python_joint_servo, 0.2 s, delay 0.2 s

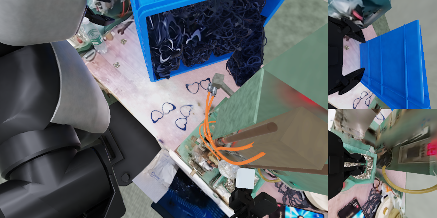R joints 25 -67 0 -85 -49 7 28, 405 -497 81, 63 31 -71, 44 -90 0, 4. L joints 55 8 50 -161 28 48 -33, 279 340 278, 80 -21 -56, -28 -96 -3, 92. Camera 156 -266 858, 14 24 -96, 86 -51 0
right.servo_j([0.444, -1.168, -0.002, -1.479, -0.847, 0.117, 0.489])
right.gripper.move(0.004)
left.servo_j([0.964, 0.142, 0.876, -2.813, 0.486, 0.843, -0.574])
left.gripper.move(0.092)

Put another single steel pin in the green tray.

right.servo_j([0.441, -1.167, 0.000, -1.477, -0.845, 0.117, 0.490])
right.gripper.move(0.017)
